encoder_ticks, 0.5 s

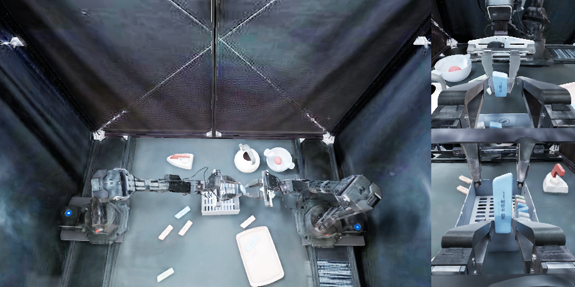R joints -46 -3 67 -57 -57 23, 115 -140 114, -3 95 -31, 100 2 -1, 20. L joints 17 21 24 23 -37 -16, 110 -105 157, 3 -98 -18, -100 -3 0, 38. Camera -211 -2 1252, 44 0 -90, 1 -100 1
1523,2013,2814,1401,1399,2309,20,2238,2291,2325,2307,1625,1863,38

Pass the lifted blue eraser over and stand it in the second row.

1523,2013,2814,1401,1399,2309,0,2240,2299,2311,2308,1630,1859,39
